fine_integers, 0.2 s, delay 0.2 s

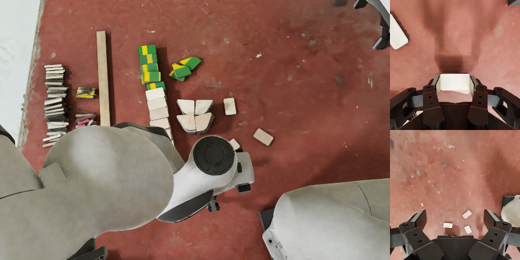R 323 -427 357, -2 0 -100, -100 -1 2, 85. L 148 -86 32, 0 0 -100, -100 6 0, 44. Camera 6 -21 966, 30 -7 -95, -23 -97 0
32261,-42681,35661,22133,-22011,-233,8496,14766,-8627,3164,-21481,22905,-54,4376

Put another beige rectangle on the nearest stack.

32267,-42688,35662,22150,-21983,-251,8493,15811,-6522,5053,-25437,18367,93,381
